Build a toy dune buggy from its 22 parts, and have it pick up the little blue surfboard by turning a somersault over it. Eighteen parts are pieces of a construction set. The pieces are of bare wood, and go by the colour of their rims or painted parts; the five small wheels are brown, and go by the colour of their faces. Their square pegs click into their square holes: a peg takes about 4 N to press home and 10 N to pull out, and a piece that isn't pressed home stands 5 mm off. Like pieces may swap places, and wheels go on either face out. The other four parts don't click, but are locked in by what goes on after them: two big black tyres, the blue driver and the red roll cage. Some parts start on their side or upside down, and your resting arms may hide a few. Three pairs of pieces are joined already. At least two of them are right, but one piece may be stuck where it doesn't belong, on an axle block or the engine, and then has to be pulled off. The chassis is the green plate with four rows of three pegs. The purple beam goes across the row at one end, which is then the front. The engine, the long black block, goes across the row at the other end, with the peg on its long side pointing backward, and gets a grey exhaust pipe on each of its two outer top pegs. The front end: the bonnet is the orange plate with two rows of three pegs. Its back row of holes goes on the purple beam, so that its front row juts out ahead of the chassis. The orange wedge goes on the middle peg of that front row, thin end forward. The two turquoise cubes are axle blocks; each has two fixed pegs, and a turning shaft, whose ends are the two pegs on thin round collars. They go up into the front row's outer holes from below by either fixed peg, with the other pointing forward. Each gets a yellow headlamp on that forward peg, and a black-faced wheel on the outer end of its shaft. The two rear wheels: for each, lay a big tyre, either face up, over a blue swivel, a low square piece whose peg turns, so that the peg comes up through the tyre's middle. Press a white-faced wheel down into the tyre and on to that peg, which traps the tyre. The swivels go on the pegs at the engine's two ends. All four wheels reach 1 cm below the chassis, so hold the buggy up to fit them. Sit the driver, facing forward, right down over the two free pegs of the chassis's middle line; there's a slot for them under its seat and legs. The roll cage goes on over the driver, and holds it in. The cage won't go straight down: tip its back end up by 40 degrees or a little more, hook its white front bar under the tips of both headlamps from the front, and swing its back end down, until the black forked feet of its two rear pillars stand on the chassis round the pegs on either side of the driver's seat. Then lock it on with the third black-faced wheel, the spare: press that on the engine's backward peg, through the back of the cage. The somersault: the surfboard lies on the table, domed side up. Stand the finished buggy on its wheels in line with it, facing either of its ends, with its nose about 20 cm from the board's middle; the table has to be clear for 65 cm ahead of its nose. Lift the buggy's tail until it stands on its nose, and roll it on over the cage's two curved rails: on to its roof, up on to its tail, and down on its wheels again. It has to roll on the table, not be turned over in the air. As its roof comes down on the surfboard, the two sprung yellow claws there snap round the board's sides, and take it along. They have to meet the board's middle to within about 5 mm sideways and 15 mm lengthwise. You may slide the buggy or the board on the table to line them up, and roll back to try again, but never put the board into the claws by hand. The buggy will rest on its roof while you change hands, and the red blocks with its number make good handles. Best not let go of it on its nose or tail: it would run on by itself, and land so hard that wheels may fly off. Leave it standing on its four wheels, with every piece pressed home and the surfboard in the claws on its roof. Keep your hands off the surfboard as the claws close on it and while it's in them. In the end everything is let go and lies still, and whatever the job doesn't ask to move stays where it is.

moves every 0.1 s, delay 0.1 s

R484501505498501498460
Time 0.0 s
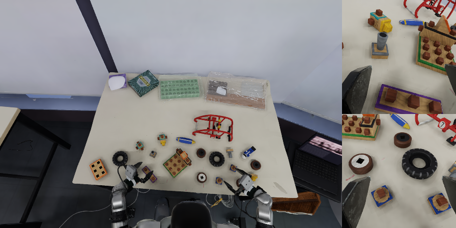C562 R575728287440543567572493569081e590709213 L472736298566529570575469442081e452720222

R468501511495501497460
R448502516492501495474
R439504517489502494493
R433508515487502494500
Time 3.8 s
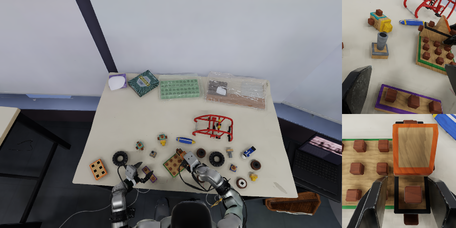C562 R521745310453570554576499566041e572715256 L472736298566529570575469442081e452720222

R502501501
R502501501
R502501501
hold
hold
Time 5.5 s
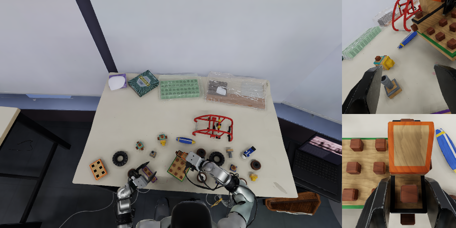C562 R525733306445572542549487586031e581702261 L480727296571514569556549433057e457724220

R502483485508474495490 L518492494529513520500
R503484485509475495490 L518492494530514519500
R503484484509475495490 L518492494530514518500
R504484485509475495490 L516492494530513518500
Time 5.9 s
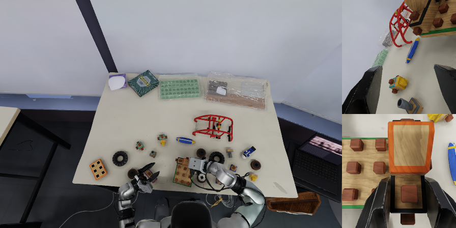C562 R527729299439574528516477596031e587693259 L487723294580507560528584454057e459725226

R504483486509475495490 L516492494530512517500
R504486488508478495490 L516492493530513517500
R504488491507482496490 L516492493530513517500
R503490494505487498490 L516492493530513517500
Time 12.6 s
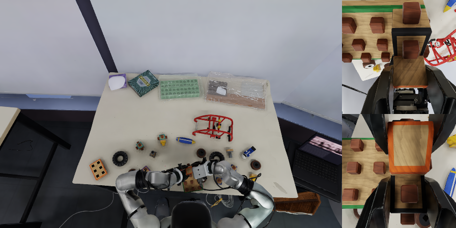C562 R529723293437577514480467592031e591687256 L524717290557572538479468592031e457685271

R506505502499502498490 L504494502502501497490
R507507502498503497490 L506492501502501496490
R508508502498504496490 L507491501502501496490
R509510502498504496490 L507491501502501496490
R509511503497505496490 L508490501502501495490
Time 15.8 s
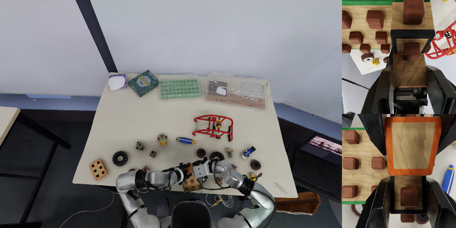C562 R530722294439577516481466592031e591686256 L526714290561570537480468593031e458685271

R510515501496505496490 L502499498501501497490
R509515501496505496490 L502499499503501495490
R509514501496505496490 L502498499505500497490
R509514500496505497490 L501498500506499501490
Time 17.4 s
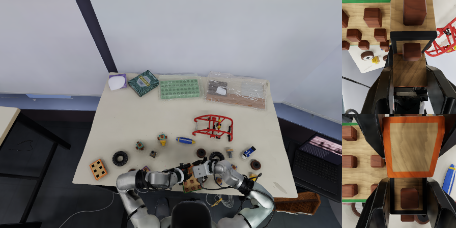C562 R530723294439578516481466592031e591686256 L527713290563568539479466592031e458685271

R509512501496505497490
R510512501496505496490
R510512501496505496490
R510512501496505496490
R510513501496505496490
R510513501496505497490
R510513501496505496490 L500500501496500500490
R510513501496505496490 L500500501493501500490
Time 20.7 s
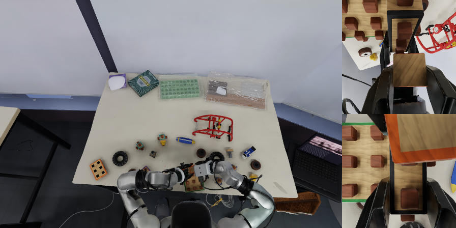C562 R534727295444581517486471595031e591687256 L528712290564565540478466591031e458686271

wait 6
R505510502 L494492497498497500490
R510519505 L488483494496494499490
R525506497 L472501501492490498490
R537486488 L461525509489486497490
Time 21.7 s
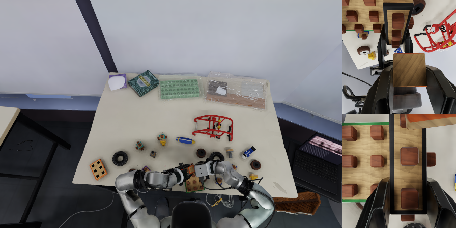C562 R537731295444581516486471595031e593686252 L523709289562567541472470591031e455685268

R542469480 L454540516489485497490
R536464476500497503490 L456537518492486497490
R529468479500498503490 L456535521494486497490
R524472483500498503490 L456535521493485497490
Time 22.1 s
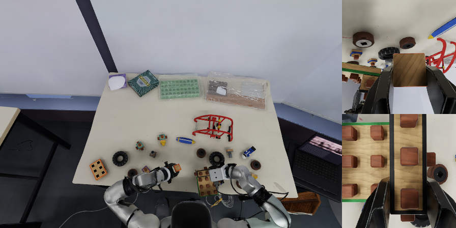C562 R553721287446582517486471595031e597676240 L507726295555573541454486587031e445691258

R516479489500499503490 L454537522493485497490
R514485492 L453539521492485497490
R497498505497502502490 L460537517492487498490e496494493
R483509516495504501490 L468534512493489498490
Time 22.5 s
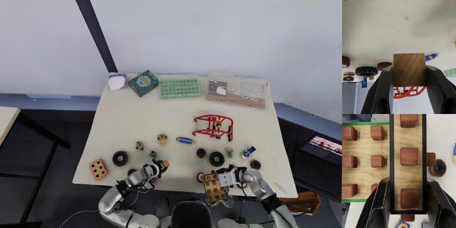C562 R557716284444581516484471594031e597671235 L493737302550575544439494579031e442693251

R470520528493506499490 L483530503494494498490
R471527532491509495490 L490525500497497500490
R469531534489510495490 L498519498
R472534535488511494490 L499515498
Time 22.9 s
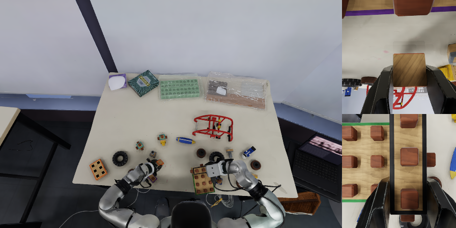C562 R543721293442580512486476596031e594683250 L488747304547577544433499574031e442692252

R470534535489511494490 L498509499
R470534536489510494490 L497504499
R469532537490510495490 L498501499
R469531537490509495490 L498501499
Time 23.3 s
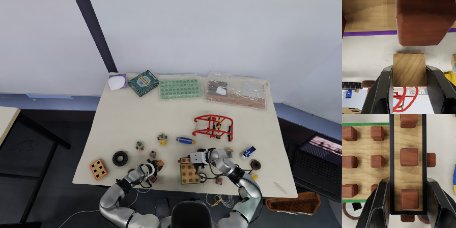C562 R529731306445583506494489599031e580691266 L488749304548576543433500574031e442692253

R477530531492508496490 L498501499e500491504
R485528525493507496490 L498501499e501490504
R497525516496505497490 L498503497
R501521508498503497490 L498504497
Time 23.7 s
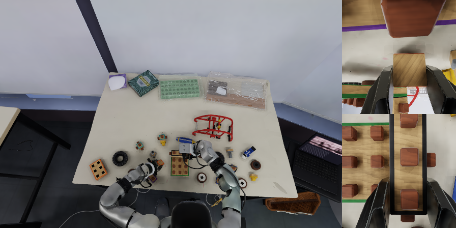C562 R518742316447585502502499600031e562694274 L488749304547576544433498575031e443690254

R506516504 L498501499
R503513501 L498501499
R503508500 L499501499
R502504500 Le501494503
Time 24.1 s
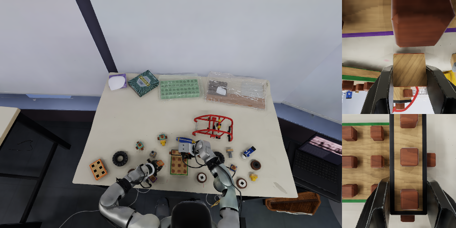C562 R519746317449586503505500600031e558695274 L488749304547576544433499574031e443690254

R502502500 Le501494503
R502502500 L499502499
R502501499
hold
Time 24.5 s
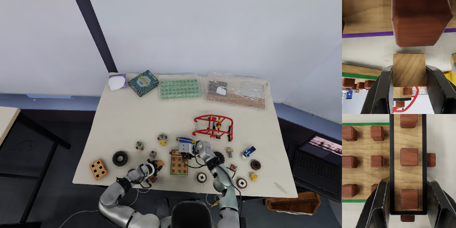C562 R519746317449586503505499600031e558696274 L488749304547576544433499574031e443689254

hold
hold
hold
hold
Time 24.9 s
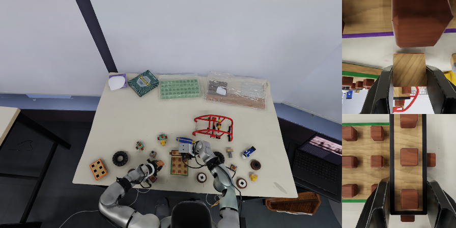C562 R520747317450586503504499600031e558696274 L488749304547576544433499574031e443689254

hold
hold
hold
R499500501501500500514 L500500499500500500521
R500500501501500500507 L500500499500500500521
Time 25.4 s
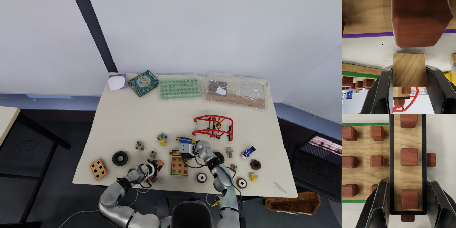C562 R520747317450586503504499600032e558696274 L487750304547577543433499574033e443689254

L501498501500500499515
L501495505
L502496504
L502496503
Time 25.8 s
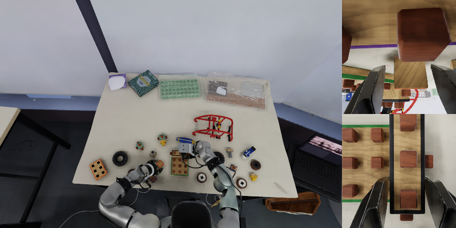C562 R520746317450586503504499600038e558695274 L487751304546578543433499574050e443689254

L502497502
R496485499 L502483501501500498500
R492469499500499499500 L501469500500499497500
R512466495501496492500 L498465497497492488500
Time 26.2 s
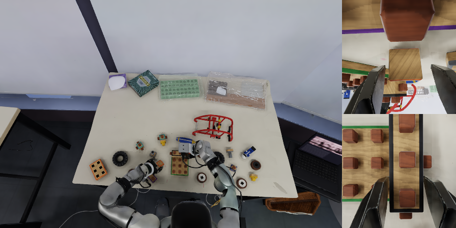C562 R520744317451587504504498600038e560694274 L486747305546576545432498573050e442687253

R532472489501493487500 L497471495494487479500
R554485485501492483500 L490477495494483472500
R558492482501491483500 L486479496495483470500
R562495482502491483500 L480480497495482470500
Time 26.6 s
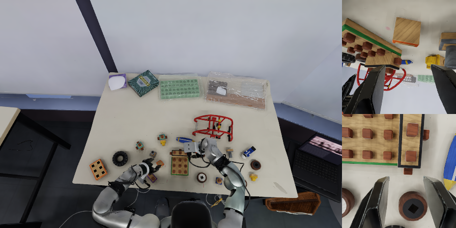C562 R532734314464593502497496600038e569687273 L484737303556568548423520561050e440682248

R562496482502491483500 L477479499496481471500
R562496483502490483500 L475481499495481471500
R562496484502490484500 L474483497495481471500
R554499486502492486500 L477485497495483475500
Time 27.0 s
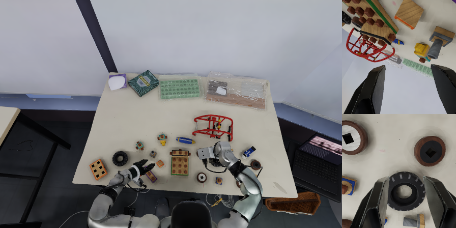C562 R558732307486599502485496599038e582682266 L475730303565548558425554539050e438679242

R545500488501493488500 L479488498496486479500
R527507493501495491500 L484492498497490485500
R517513497501497494500 L486495497497492489500
R507512499500498497500 L491498497497495494500
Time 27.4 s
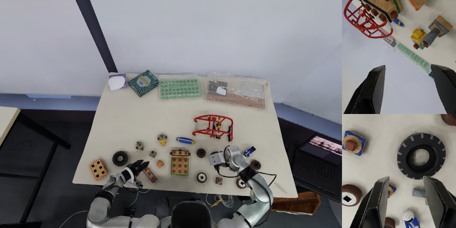C562 R569733303498600502478498597038e588680261 L470726303566537565433569527050e438678240

R504506500 L494501497498497497500
R502502501 L497503497
L497503497
Re499496500 L497503497
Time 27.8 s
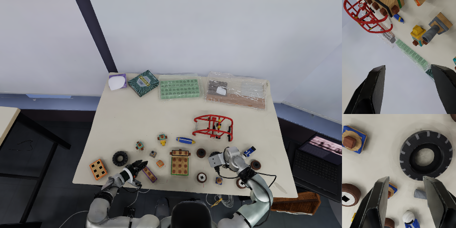C562 R570735303499600501476498597038e588680261 L469726303565536566435571526050e438678239

Re500496500 L497502497
L498502498
L498501499
hold
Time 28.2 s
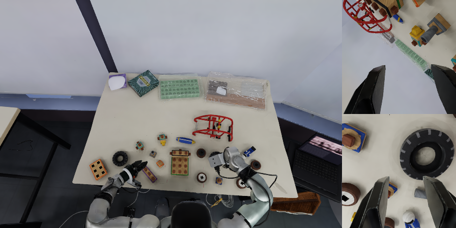C562 R570735303500600501476499597038e588680261 L469726302565537567435572525050e438677239

R499498501
hold
hold
hold
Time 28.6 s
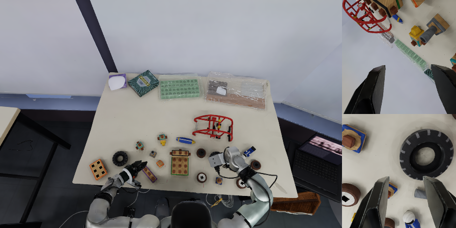C562 R570735303499600502476498597038e588679261 L469726302565537566435572525050e438677239

hold
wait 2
R499509500500500500491
R498518499500500500491
R498516499500500499494
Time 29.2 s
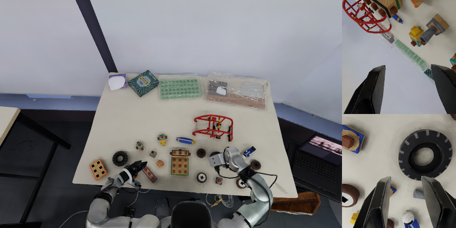C562 R570736303499600502476498597032e587680261 L468726302565537566435572524050e438677239

R499516499
R500516500500499499500
R500518500
R501511500
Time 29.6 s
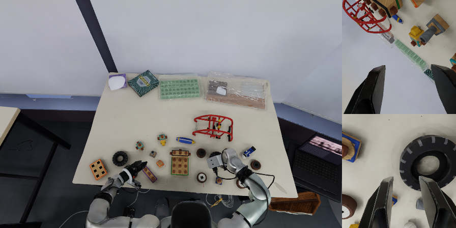C562 R569742303498600501477498597028e587682262 L468726302565537566435572524050e438677239

R501509500
R501509500
R501511500
R500510500
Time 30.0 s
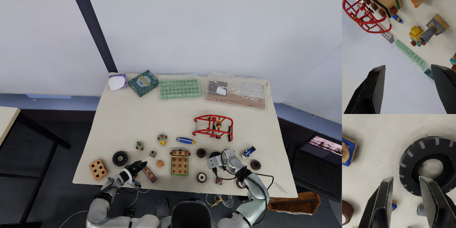C562 R569745303498600502477498597028e586684262 L468726302565537566435572524050e438677239

R500510499
R501510499
R501507499
R501504499
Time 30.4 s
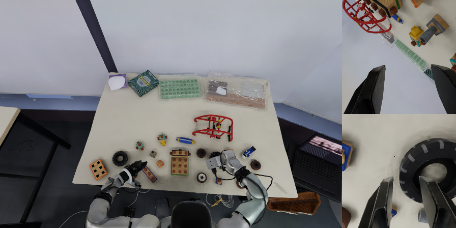C562 R569748303498600502477498597028e586685262 L468726302565537566435572524050e438677239

R500503499
R500503499
R500502499
R501502499
R500502499
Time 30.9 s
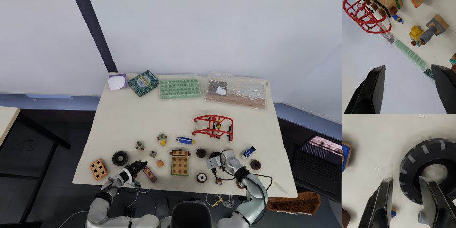C562 R569748303499600502477498597028e586686263 L468726302565537566435572524050e438677239

hold
hold
hold
hold
R500500500499500500478
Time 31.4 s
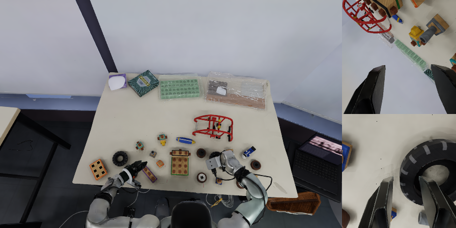C562 R569748303499600502476498597028e586686263 L468726302565537566435572524050e438677239

R500500500499500500478
R501500500500500500490
R500500500500500500492
R500500500500500500492
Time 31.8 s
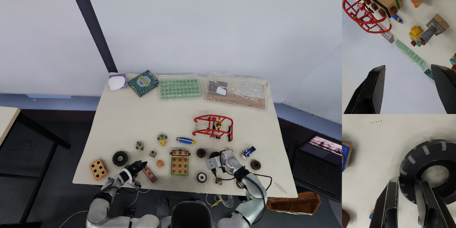C562 R569749303499600501476499597016e586686263 L468726302565537566435572524050e438677239

R501500500500500499492
R501483500
R501466500500498500490
R520463497500491500490
R537470494500484501490
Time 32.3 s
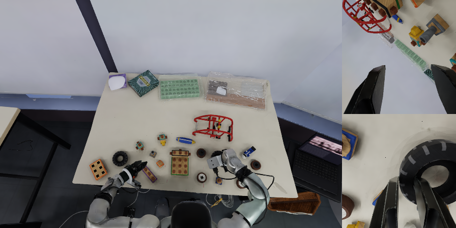C562 R572740303501600501473499596016e588682260 L468726302565537566435572524050e438677239

R553481491500480501490
R559487492501479501490
R554492493501482501490
R546493494501485501490
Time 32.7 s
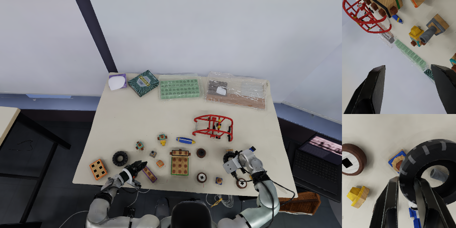C562 R592736299500600500453500588016e592679255 L468726302565537566435572524050e438677239

R529498494501489501490
R516504492500491501490
R506508494500495501490
R503509497
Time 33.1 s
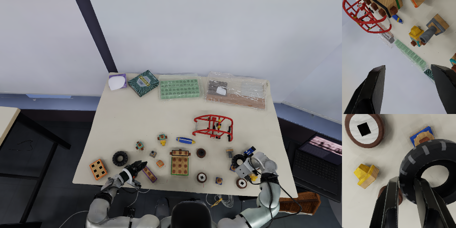C562 R599736296500600501444499583016e592680255 L468726302565537566435572524050e438677239

R501506500
R500503500
hold
hold
